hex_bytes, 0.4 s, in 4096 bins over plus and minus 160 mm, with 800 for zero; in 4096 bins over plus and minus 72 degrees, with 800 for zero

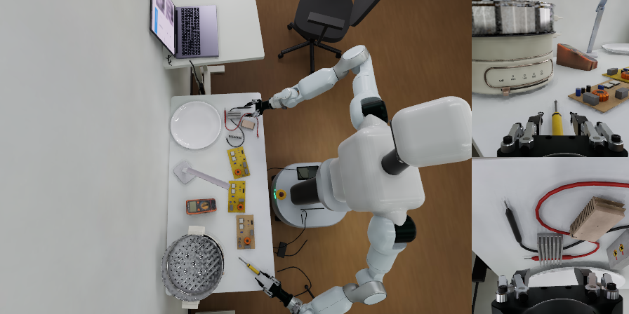R 57 1372 612, -82 58 0, 0 0 -100, 63. L 123 1403 -317, -78 23 58, 60 0 80, 36. Camera 1452, 0 97 23, 100 0 0

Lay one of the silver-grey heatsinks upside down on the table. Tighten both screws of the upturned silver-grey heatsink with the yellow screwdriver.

8C97F7A707D57F57FF3FE71480C9867FE801803921
